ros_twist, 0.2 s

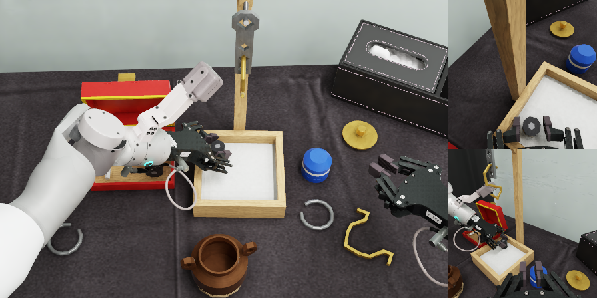R 498 -198 190, 73 67 -14, 68 -73 0, 13. L 624 26 46, 43 -63 -65, -83 -56 0, 34. Camera 89 13 838, 56 0 -83, 1 -100 0

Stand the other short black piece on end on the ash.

right_twist: {linear: {x: 0.000, y: 0.000, z: 0.000}, angular: {x: 0.00, y: 0.00, z: 0.00}}
right_gripper: {position: 0.013}
left_twist: {linear: {x: -0.008, y: 0.013, z: 0.017}, angular: {x: 0.00, y: 0.00, z: 0.00}}
left_gripper: {position: 0.040}
